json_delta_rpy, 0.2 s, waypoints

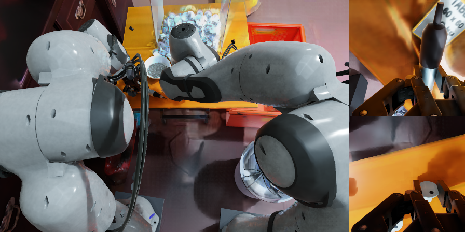R 494 73 509, -2 -1 -100, 12 99 -1, 30. L 493 254 509, -6 -35 -93, 95 -30 5, 26. Camera 65 1 1310, 37 12 -92, 15 -99 -7

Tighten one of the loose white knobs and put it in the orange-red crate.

{"right": {"position": {"x": 0.3, "y": -1.5, "z": -2.3}, "rotation": {"roll": 0.2, "pitch": -1.2, "yaw": -0.3}, "grip": 0.00}, "left": {"position": {"x": 1.2, "y": 0.8, "z": -3.0}, "rotation": {"roll": 1.2, "pitch": -0.8, "yaw": -0.1}, "grip": 0.00}}
